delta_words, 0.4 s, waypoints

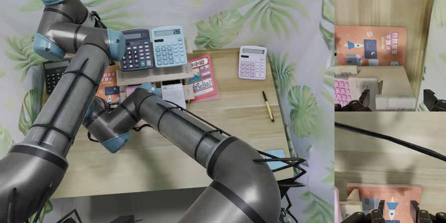R -245 863 298, -4 95 31, -99 0 -13, 44. L -206 749 475, 26 97 4, -14 0 99, 87. Camera 922, 0 95 31, 100 0 0

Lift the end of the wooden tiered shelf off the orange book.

R left 2 down 19 away 28 tipaway 0 close 1 L right 2 down 6 near 1 tipaway 0
